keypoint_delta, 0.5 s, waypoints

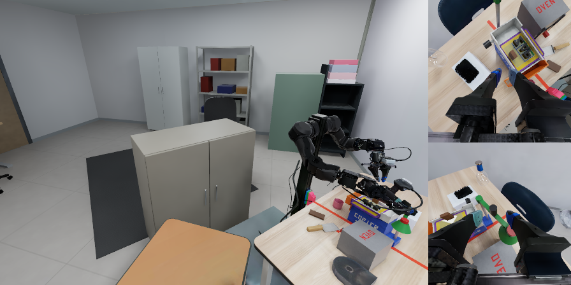R 803 577 679, 88 48 -1, -2 1 -100, 45. L 889 604 915, -10 77 -63, -99 -1 16, 15. Camera 843, 0 39 92, 100 0 0

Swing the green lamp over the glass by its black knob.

R525527505500499486501499516 L499500501517500497487500502
